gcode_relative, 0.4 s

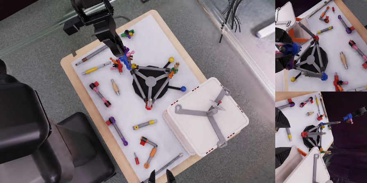R 297 -303 272, 44 77 -46, 87 -49 0, 39. L 403 143 311, 14 -49 -86, 49 79 -37, 17. Camera 270 -193 1102, 13 21 -97, 85 -53 0

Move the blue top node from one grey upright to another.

T1 G91 G1 X0.0 Y0.0 Z0.0 A0.0 B0.0 C0.0 S40.0
T2 G91 G1 X6.0 Y26.1 Z-4.4 A10.0 B2.6 C-11.8 S0.0
